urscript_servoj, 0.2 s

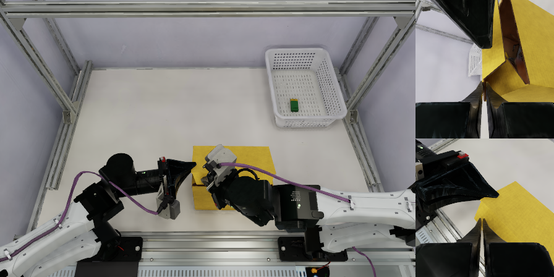R joints 85 61 54 -17 35 15, 116 14 282, 63 70 -33, 74 -67 -2, 0. L joints -46 39 25 8 33 69, 165 47 254, 19 -98 -11, -43 1 -90, 3. Camera -167 1 954, 51 1 -86, 0 -100 -1
servoj([1.4919, 1.0720, 0.9504, -0.2941, 0.6175, 0.2601]) # right
rq_move(255) # right
servoj([-0.7993, 0.6851, 0.4327, 0.1382, 0.5811, 1.2066]) # left
rq_move(247) # left

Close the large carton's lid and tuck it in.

servoj([1.4787, 1.0690, 0.9088, -0.2712, 0.5895, 0.2381]) # right
servoj([-0.8003, 0.6813, 0.4265, 0.1469, 0.5622, 1.2057]) # left
rq_move(255) # left
